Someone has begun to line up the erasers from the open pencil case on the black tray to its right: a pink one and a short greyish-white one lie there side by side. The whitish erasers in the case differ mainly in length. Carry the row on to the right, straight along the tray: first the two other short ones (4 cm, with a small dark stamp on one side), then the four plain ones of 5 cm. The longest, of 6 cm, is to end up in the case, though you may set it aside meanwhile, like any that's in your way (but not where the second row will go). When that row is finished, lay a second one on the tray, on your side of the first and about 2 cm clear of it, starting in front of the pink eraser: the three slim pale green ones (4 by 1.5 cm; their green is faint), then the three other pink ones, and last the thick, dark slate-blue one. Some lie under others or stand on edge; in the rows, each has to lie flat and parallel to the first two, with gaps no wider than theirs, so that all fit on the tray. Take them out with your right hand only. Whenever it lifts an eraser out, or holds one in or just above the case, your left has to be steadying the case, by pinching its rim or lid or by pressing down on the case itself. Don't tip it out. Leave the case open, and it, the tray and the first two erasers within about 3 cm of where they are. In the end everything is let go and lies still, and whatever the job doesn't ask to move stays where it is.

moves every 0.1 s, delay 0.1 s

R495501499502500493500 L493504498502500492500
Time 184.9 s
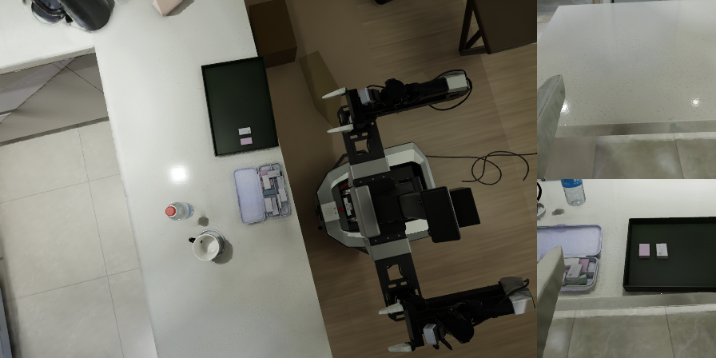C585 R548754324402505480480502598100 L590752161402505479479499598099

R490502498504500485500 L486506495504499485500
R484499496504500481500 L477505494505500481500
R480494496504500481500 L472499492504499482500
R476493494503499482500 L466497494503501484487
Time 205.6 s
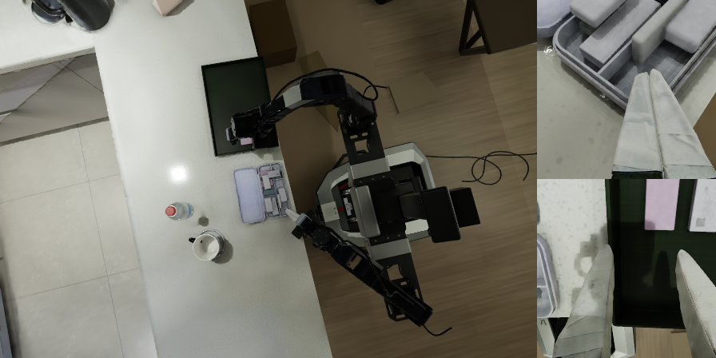C585 R491796311477597493483503598035 L521805248429540557563500578000

R522500469 L504508498498501498500
R516499478 L504508498498501498500
R515500479 L504509497498500497500
R516501476 L504509498498500497500
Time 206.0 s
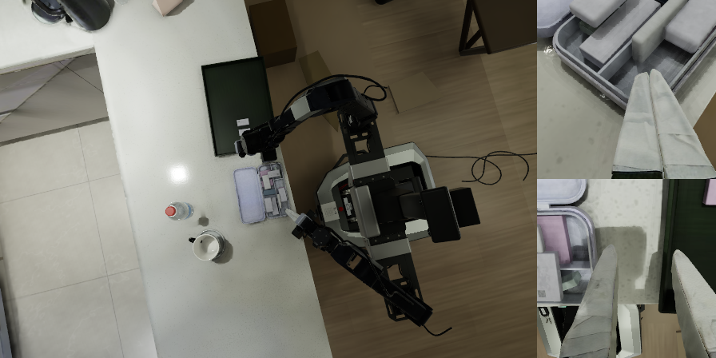C585 R497797301476597493482503598031 L521805248429540557563500578000

R519501470 L504509498498501498500
R514501479 L504508498498501498500
R510502485502499501500 L504509498498500497500
R508502487 L504509497498500497500
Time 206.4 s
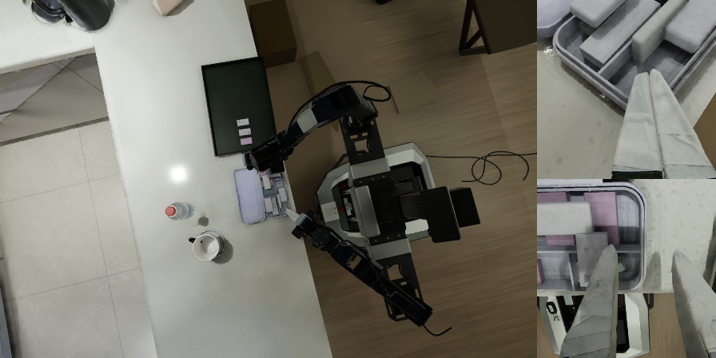C585 R503797291477597493482502598031 L521805248429540557563500578000

R509503485 L504508498498501498500
R507503488 L504508498498501498500
R506503492 L504509497498500497500
R503502497 L504509498498500497500
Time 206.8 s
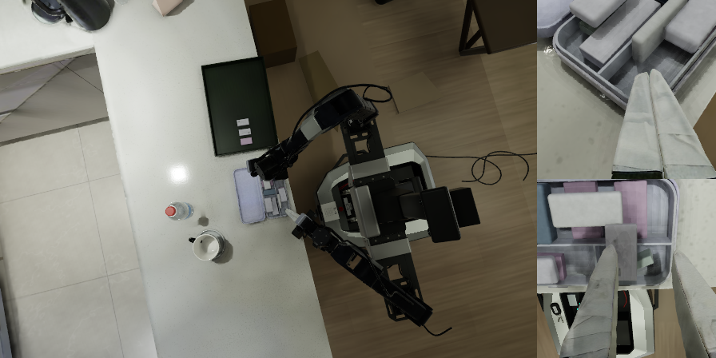C585 R506798286476597493482502598031 L521805248429540557563500578000

R502502497 L504509498498501498500
R502504497 L504509498498501497500
R503505496 L504508498498500497500
R503505497502500501500 L504508498498501498500
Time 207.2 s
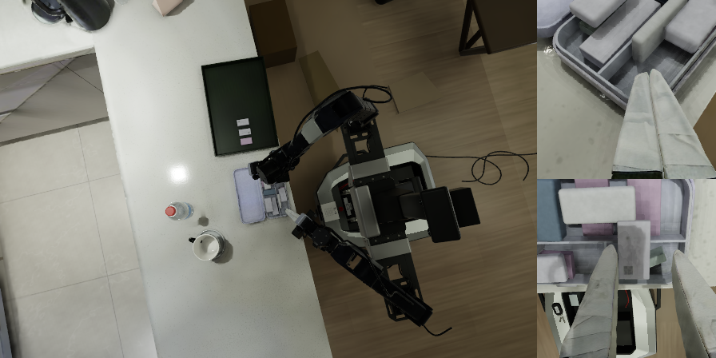C585 R508799284476597493482502598031 L521805248429540557563500578000

R502504497 L504509498498501498500
R502503498 L504509497498500497500
L504508497498500497500
L504509498498501498500
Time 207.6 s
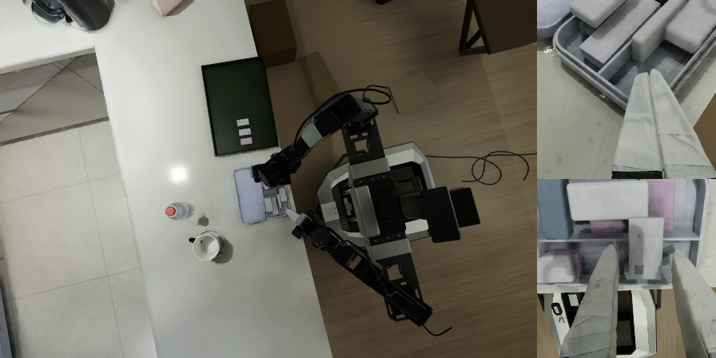C585 R509800282476597494481502598031 L521805248429540557563500578000

R499500502 L504509498498501498500
R499500502 L504509498498500497500
L504509497498500497500
L504508498498501498500
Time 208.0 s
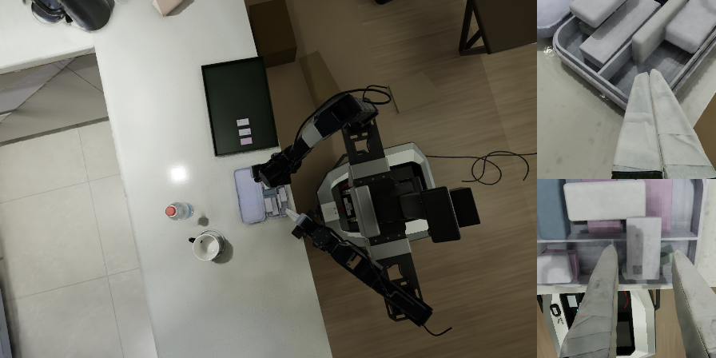C585 R509800282475597495482501598031 L521805248429540557563500578000

L504508498498501498500
L504509497498500497500
L504509497498500497500
L504509498498501498500
L504508498498501498500
L504509497498500497500
R498505500 L504509497498500497500
R497510500500500501500 L504509497498501498500
R498511501 L504509498498501497500
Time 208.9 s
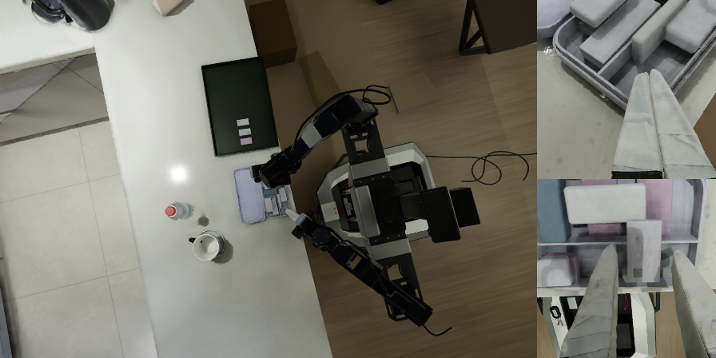C585 R508801282474596495482501598031 L521805248429540557563500578000

R500510502 L504509498498500497500
R500507501 L504508498498501497500
R500506500 L504508497498501497500
R500503501500500500483 L504509498498501498500
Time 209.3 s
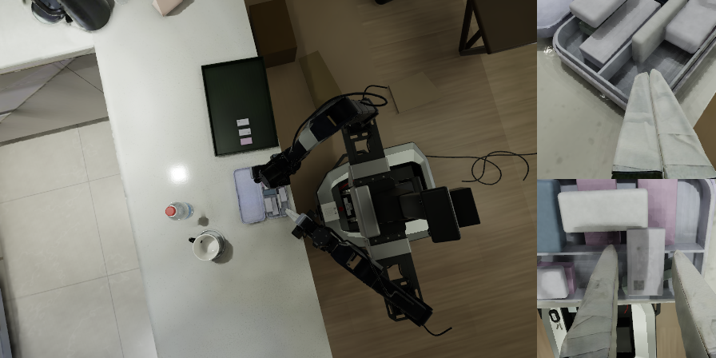C585 R508804282474596495482501598031 L521805248429540557563500578000

R500502501500500500483 L504508498498501498500
R500501501500499500491 L504509498498500497500
R500500500500499500494 L504509497498500497500
R500500500500500500494 L504509498498501498500
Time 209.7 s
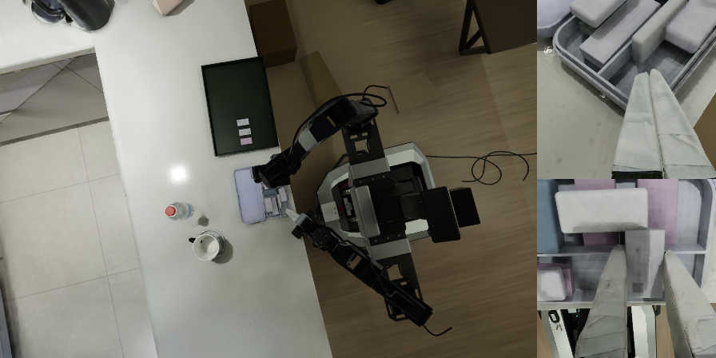C585 R508805282474596495482501598021 L521805248429540557563500578000

R500500500500500500494 L504509498498501497500
R497489501500500500504 L504509497498500497500
R494479502 L504509498498501497500
R487478513 L504508497498501498500
R480481524498500503500 L504509497498501497500
R482487530499502502500 L504509498498500497500
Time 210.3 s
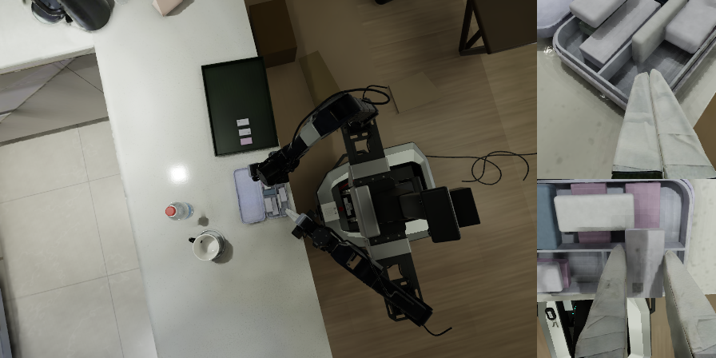C585 R505799285473596496481499598021 L521805248429540557563500578000

R485493530498501501500 L505508498498501497500
R486497531 L504508497498501498500
R485499534499501501500 L504508498498501498500
R490499522 L504509498498500497500
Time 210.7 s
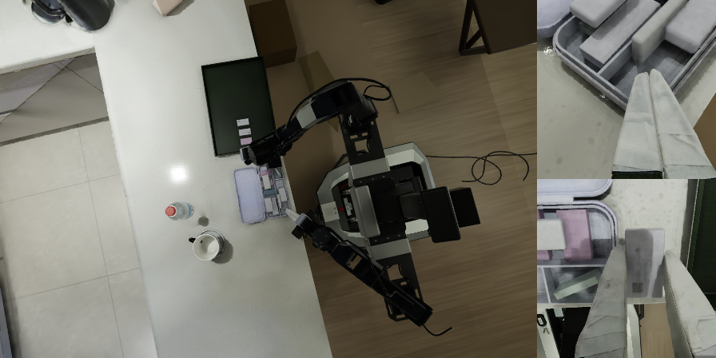C585 R499797298471596496482499598021 L521805248429540557563500578000

R490499521498501501500 L504508497498500497500
R487500525 L504508498498501498500
R483499534498502502500 L504509498498501497500
R489499522 L504509497498500497500
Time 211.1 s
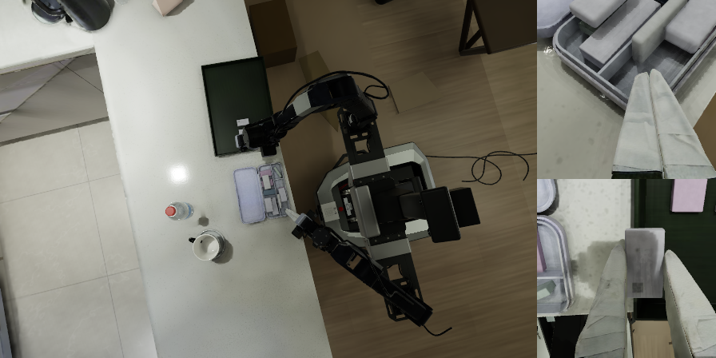C585 R494797308470595496483499598021 L521805248429540557563500578000

R488499520 L504508497498500497500
R485500524498499501500 L504508498498501498500
R480500533 L504509498498501498500
R487500522 L504509497498500497500
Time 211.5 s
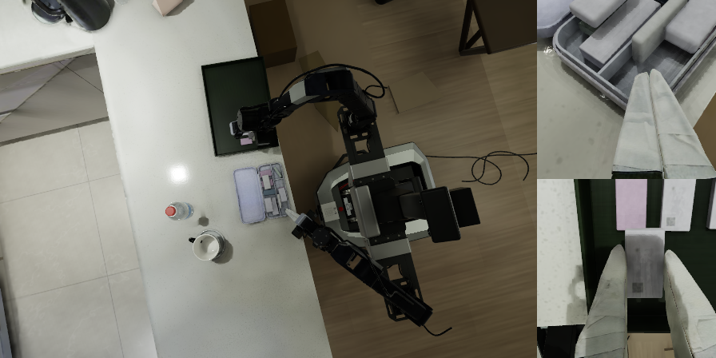C585 R489796318468594495483499599021 L521805248429540557563500578000

R487501520499501502500 L504509497498500497500
R486503524 L504509497497501498500
R484504530498500502500 L504509498498501497500
R488502521 L504509497498500497500
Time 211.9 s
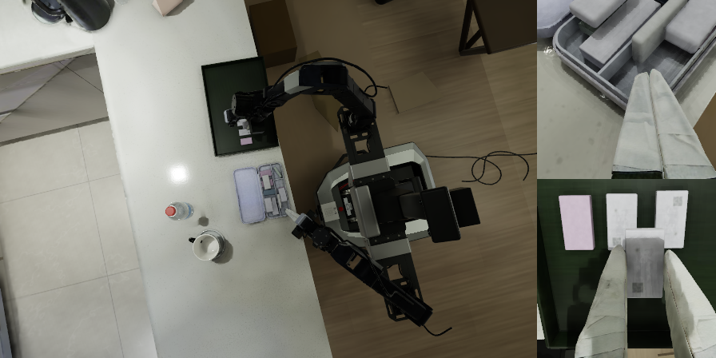C585 R484797328466594495484499599021 L521805248429540557563500578000

R490504515 L504508497498500497500
R490505512 L504509498498501497500
R491506512499500501500 L504509498498501497500
R492505512 L504508497498500497500
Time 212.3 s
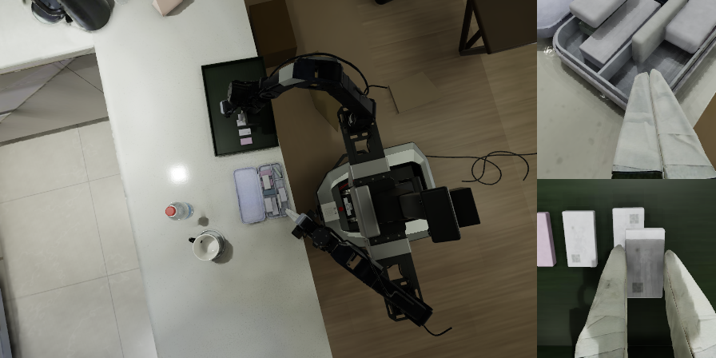C585 R481799335465594495485499599021 L521805248429540557563500578000

R493503508 L504509497498500497500
R494504506 L504509498498501497500
R496505504498499502500 L504509498498501497500
R496505503 L504508497498500498500
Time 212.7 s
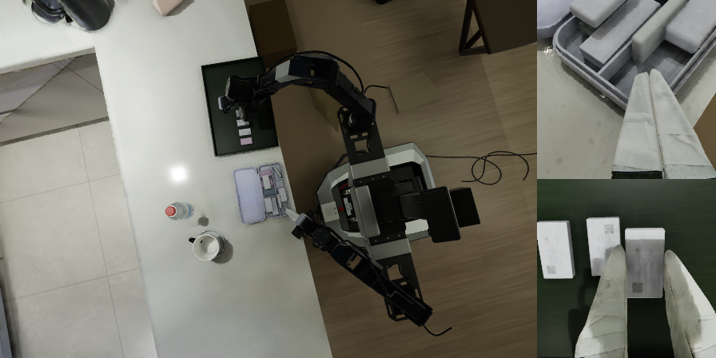C585 R478801339464593496485499599021 L521805248429540557563500578000

R498506503 L504508497498501498500
R498506503 L504508498498501497500
R499504501 L504509497498500497500
L504509498498500497500
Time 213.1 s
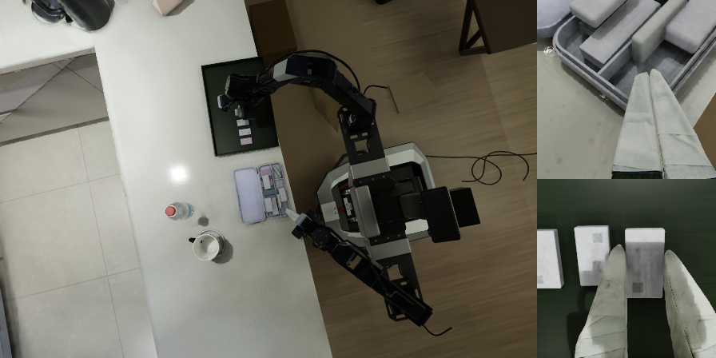C585 R477803340463593495485499599021 L521805248429540557563500578000

L504509497498501497500
L504508498498501498500
L504508498498501498500
L504509498498500497500
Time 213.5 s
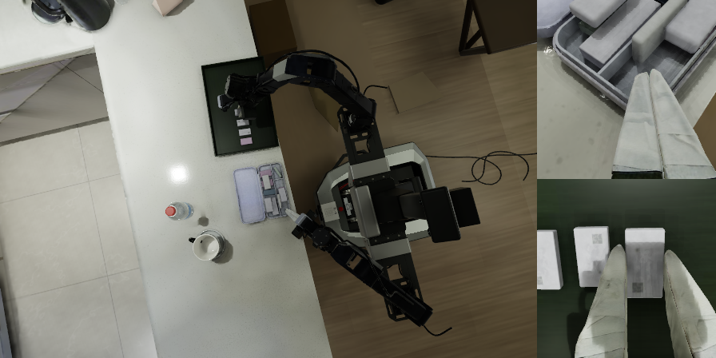C585 R477803340463593495485500599021 L521805248429540557563500578000

L504509497498500497500
L504509498498501498500
L504509498498501497500
R501505499 L504508497498500497500
R502510499499501501500 L504508497498500497500
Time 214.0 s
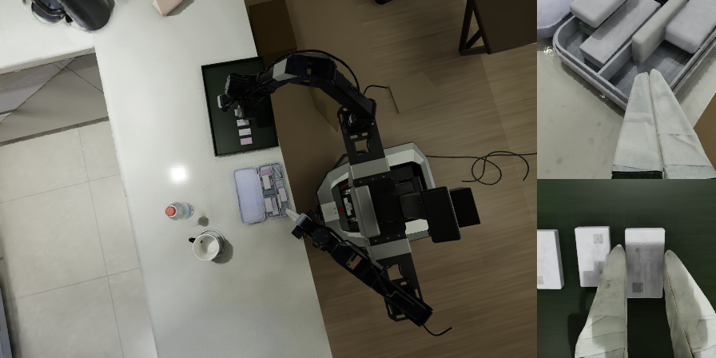C585 R477803340463593494484500599021 L521805248429540557563500578000

R503512498 L504509497498501498500
R503511499 L504508498498501498500
R501507500 L504508498498500497500
R500505499 L504509497498500497500
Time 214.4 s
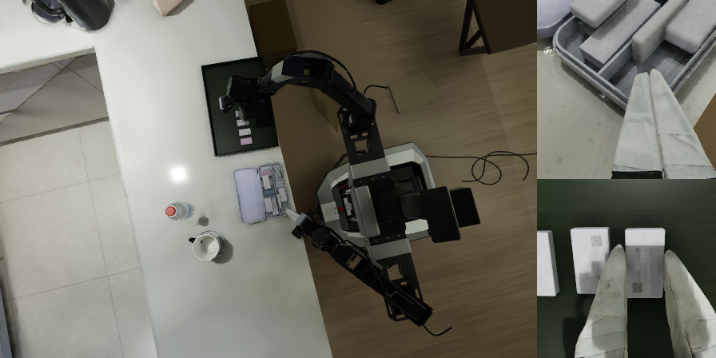C585 R478807340462592494484500599021 L521805248429540557563500578000

R501503499500500500514 L504509498498501497500
R501501500500500500506 L504509498498501497500
L504508497498501498500
L504509498497501498500
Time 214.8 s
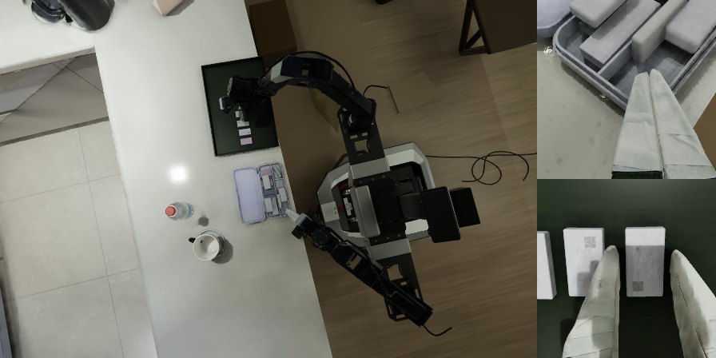C585 R478808340462592494484500599028 L521805248429540557563500578000

L504509498498500497500
L504509497498500497500
L504509498498501497500
R498487499500502500500 L504509498498501497500
R496475499500503500500 L504508497498500497500
R498471490501510501509 L504509497498500497500
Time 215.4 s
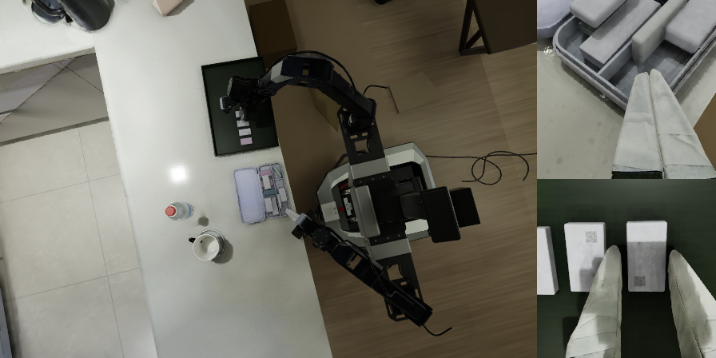C585 R479807340464593493486502599027 L521805248429540557563500578000

R501473479501517503509 L504508498498501497500
R510484469502517502506 L504508498498501497500
R515493467502517500500 L504508497498501498500
R516498468502517500494 L504508497498501498500
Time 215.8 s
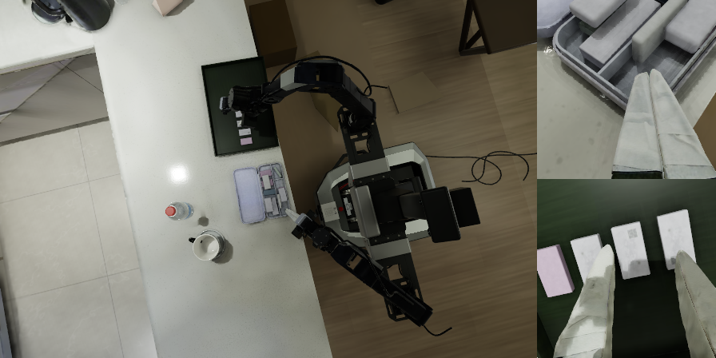C585 R480798332460592503511502599036 L521805248429540557563500578000

R516499468503517501493 L504509498498500497500
R515500468503517500500 L505509498498501497500
R513498467502517501500 L504509497498501498500
R511498467502517501500 L504508498498500498500
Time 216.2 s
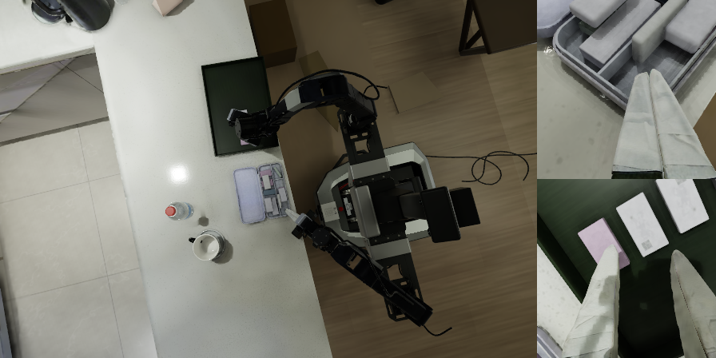C585 R486798319463592515538501592030 L521805248429540557563500578000

R510498467503517501500 L504509498498500497500
R511500468503517500500 L504509498498501497500
R511500467502517501500 L505509498498501497500
R510499467502517501500 L504508497498500497500
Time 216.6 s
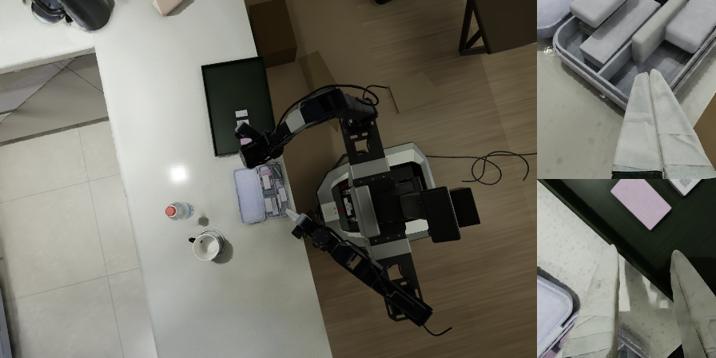C585 R491798307468591525563500578030 L521805248429540557563500578000

R509498467503517501500 L504509498498501497500
R509499467503517501500 L504508498498501498500
R509499467503517501500 L504509497498501498500
R509501467503517501500 L504509497498500497500
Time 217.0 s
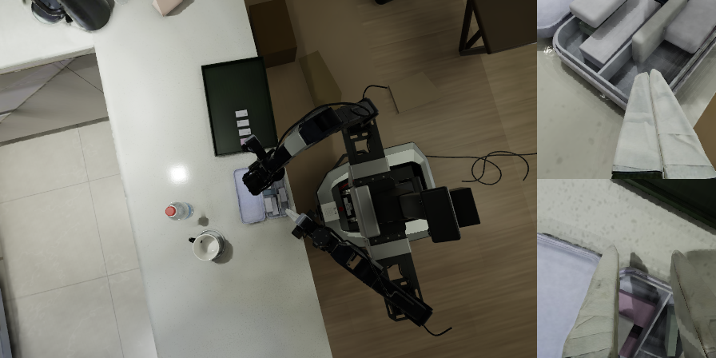C585 R496798295477591535582500557030 L521805248429540557563500578000

R507501469502515502500 L504508498498500497500
R504501479502508502500 L504508498498501497500
R503501483501507501500 L504508498498501497500
R504503484501510501500 L504509497498501498500
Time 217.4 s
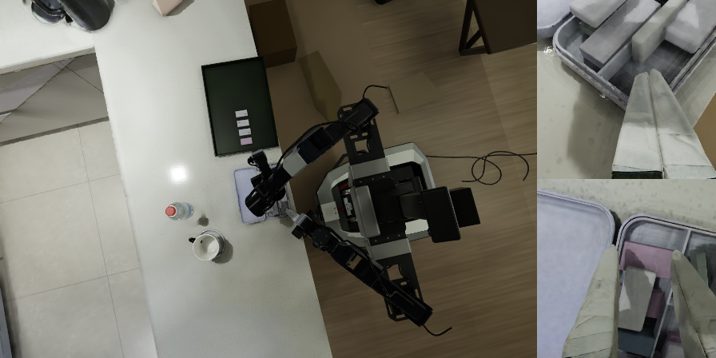C585 R499799284483590541592499540030 L521805248429540557563500578000

R502502484501509501500 L504509497498501498500
R504504485500506500500 L504508498498500497500
R503503489500504501500 L505509498498501497500
R502503492500503501500 L504509498498501497500
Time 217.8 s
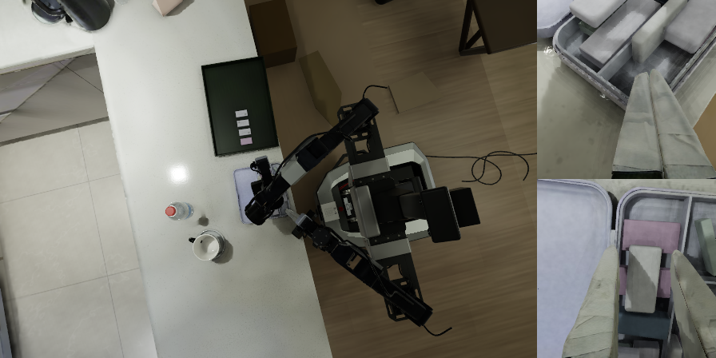C585 R501800280488589544596500528030 L521805248429540557563500578000

R502503493500503500500 L504509498498500497500
R502504493500504500500 L504508497498501498500
R502505493500505500500 L504508498498501498500
R502505492500504500500 L504509498498500497500
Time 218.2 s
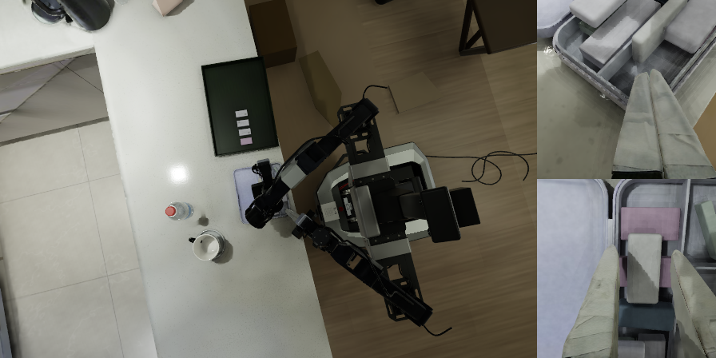C585 R501801278490589544597500522030 L521805248429540557563500578000

R501503494 L504509498498500497500
R501501496 L504509498498501498500
R500500498 L504508498498501497500
L504509497498500497500
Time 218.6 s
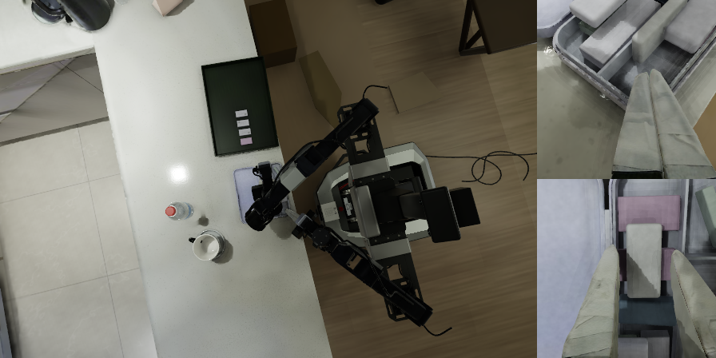C585 R502802276491589545598500520030 L521805248429540557563500578000

L504509498498501497500
L504509498498501498500
L504508497498501498500
L504508497498500497500
L504508498498500497500
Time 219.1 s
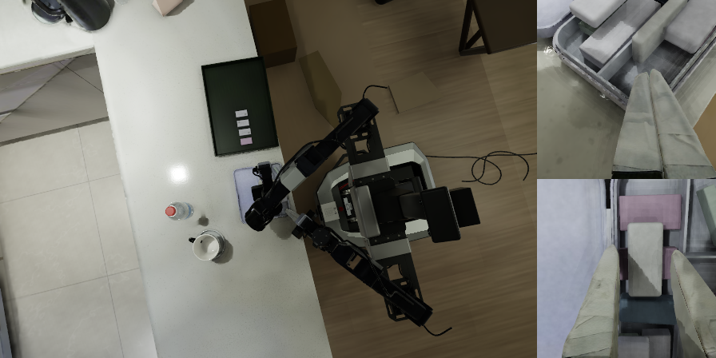C585 R502802276491589545598500520030 L521805248429540557563500578000

R502505500500501501500 L504509498498501497500
R502511500 L504508498498501498500
R502511501 L504509497498501498500
R501508501 L504508498498500497500
R501504501500500500485 L504509498498500497500
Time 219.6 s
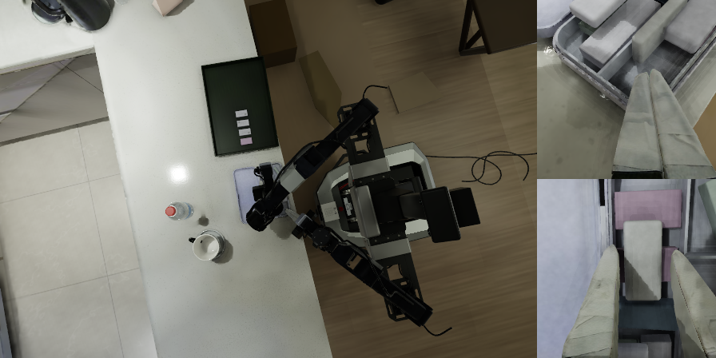C585 R502805276491589544598501519030 L521805248429540557563500578000

R500502500500500500485 L504509498498501497500
R500500501500500500492 L505509498498501497500
R500500500500500500494 L504509497498501498500
R500500500500500500494 L504509497498501498500
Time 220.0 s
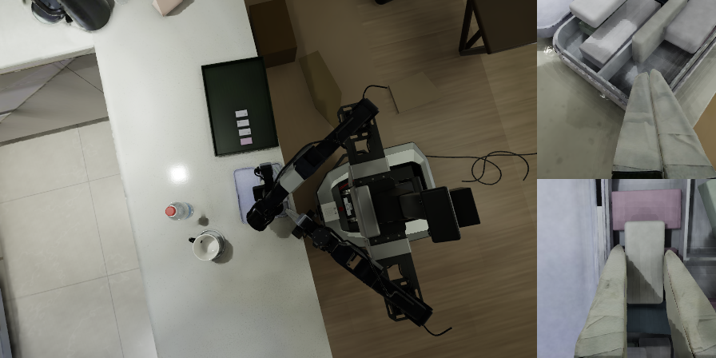C585 R502806276491589545598501519021 L521805248429540557563500578000

R499500500500500500494 L504508498498500497500
R497489501500499500504 L505508498498501497500
R495477501500497500500 L504508498498501497500
R491476513500490501500 L504508498498500497500
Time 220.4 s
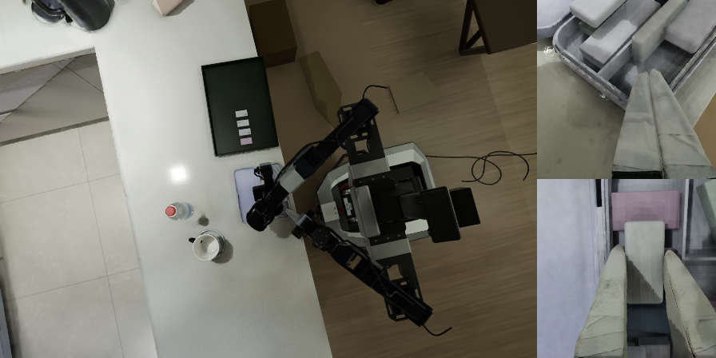C585 R502804276491589545598499520021 L521805248429540557563500578000

R486479525499483502500 L504508498498501498500
R487486539501482502500 L504509498498501498500
R489492543502483501500 L504509497498500497500
R495497529502490501500 L504508497498500497500
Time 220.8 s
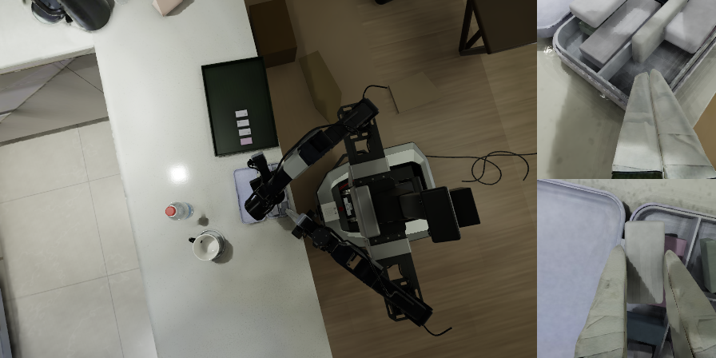C585 R498797284480590539590501543021 L521805248429540557563500578000

R494498529501490501500 L504508497498501498500
R491500533501483500500 L504509498498501498500
R494498529501490501500 L504509498498500497500
R493497530501491502500 L504509497498500497500
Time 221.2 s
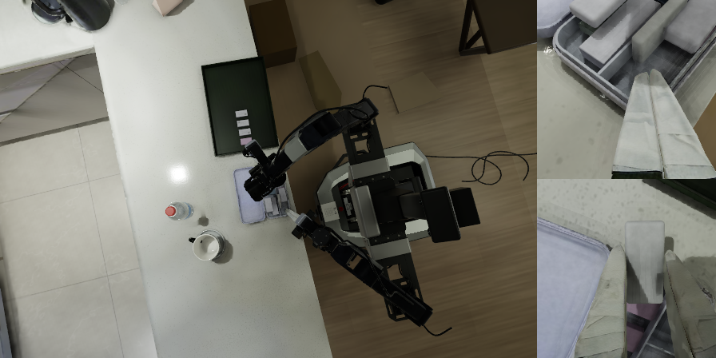C585 R495798295474590536580500560021 L521805248429540557563500578000

R489498530501484501500 L504508498498501498500
R494500526501491501500 L504508498498501498500
R493499528500491501500 L504509497498500497500
R490499529500483500500 L504509497498500497500
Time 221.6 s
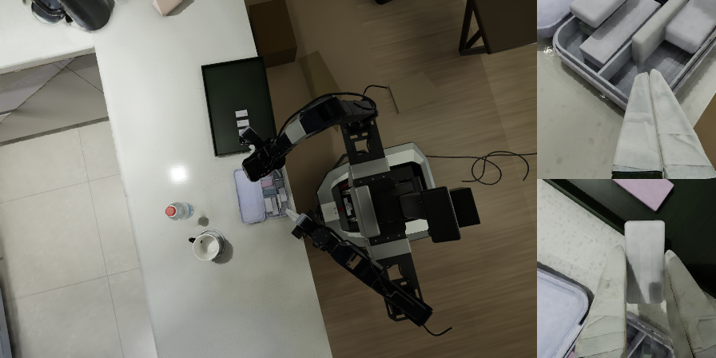C585 R492797305467589531568500573021 L521805248429540557563500578000

R493499526499491501500 L504508497498501498500
R493499528499492501500 L504508498498501498500
R491500528500484500500 L504508498498500497500
R493499526500491501500 L504509497498500497500
